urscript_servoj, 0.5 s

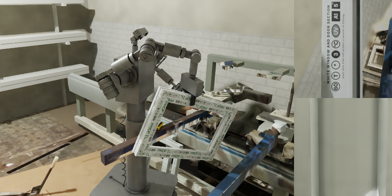R joints 31 91 112 47 -13 80 -34, 441 -192 1293, -8 8 -99, 76 -64 -11, 52. L joints 42 79 -17 -88 20 6 0, 466 -19 1256, 45 -89 4, -32 -20 -93, 81. Torso joints 141. Base. Camera 755 -1623 1840, -35 87 -34, 93 37 0
servoj([0.5365, 1.5854, 1.9572, 0.8127, -0.2284, 1.3913, -0.5906]) # right
rq_move(92) # right
servoj([0.7326, 1.3845, -0.3003, -1.5274, 0.3555, 0.1019, -0.0078]) # left
rq_move(3) # left
set_torso([0.141])
set_base([0.000, 0.000, 0.0000])

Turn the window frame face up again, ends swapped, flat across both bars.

servoj([0.5353, 1.5864, 1.9563, 0.8112, -0.2304, 1.3927, -0.5879]) # right
rq_move(217) # right
servoj([0.7329, 1.4229, -0.3114, -1.4707, 0.3554, 0.0676, -0.0019]) # left
rq_move(0) # left
